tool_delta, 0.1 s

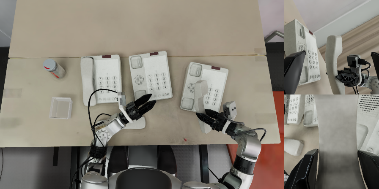R 235 772 105, -70 45 55, 69 63 36, 46. L 35 715 147, 82 -17 54, 15 -86 -49, 75. Camera 863, 0 97 22, 100 0 0

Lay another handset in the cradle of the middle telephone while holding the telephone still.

R511467520515508501455 L503498498497500499501
